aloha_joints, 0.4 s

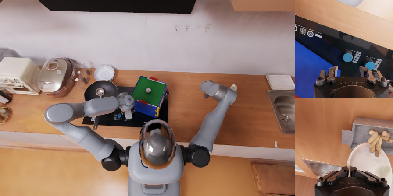R joints -134 -64 34 72 12 -29 -59, 502 -667 95, -3 -85 -53, 99 5 -15, 5. L joints 98 49 -66 -130 -14 -4 60, 352 181 166, 20 5 -98, -26 97 0, 53. Camera -138 24 1257, 49 1 -87, -2 -100 -2
[1.717, 0.859, -1.147, -2.273, -0.237, -0.071, 1.047, 0.52, -2.331, -1.109, 0.586, 1.256, 0.214, -0.503, -1.027, 0.05]

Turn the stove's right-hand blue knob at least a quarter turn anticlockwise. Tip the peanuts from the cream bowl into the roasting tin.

[1.717, 0.859, -1.147, -2.273, -0.237, -0.071, 1.047, 0.53, -2.440, -1.230, 0.532, 1.224, 0.166, -0.584, -1.102, 0.00]
